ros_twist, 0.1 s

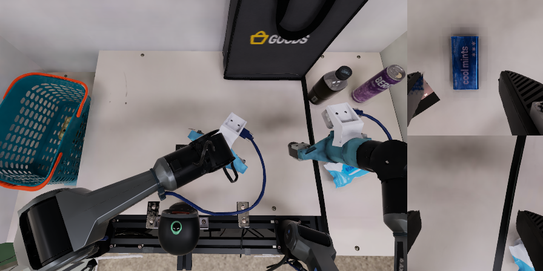R 244 -321 292, 36 7 -93, 19 -98 0, 96. L 230 -68 237, 20 -12 -97, -57 -82 -2, 73. Camera 107 -24 835, 28 0 -96, 1 -100 0

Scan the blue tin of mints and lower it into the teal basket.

right_twist: {linear: {x: 0.000, y: 0.000, z: 0.000}, angular: {x: 0.00, y: 0.00, z: 0.00}}
right_gripper: {position: 0.096}
left_twist: {linear: {x: 0.000, y: 0.000, z: 0.000}, angular: {x: 0.00, y: 0.00, z: 0.00}}
left_gripper: {position: 0.075}
